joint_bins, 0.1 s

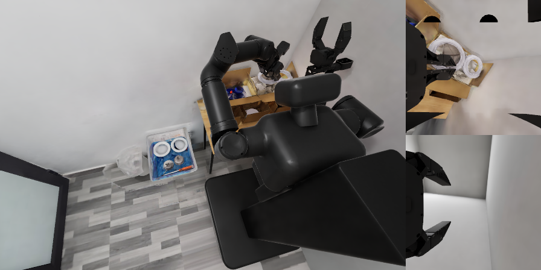R joints 3 -5 -7 -149 -90 -1 23, 328 -241 608, 28 11 95, 96 -11 -27, 108. L joints 67 178 74 -78 124 42 14, 469 -233 216, 28 -52 -81, -88 -47 0, 9. Camera -206 369 885, 49 -11 -86, -23 -97 0

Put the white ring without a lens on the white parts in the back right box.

128 128 128 128 128 128 128 255 130 128 127 127 127 126 128 0
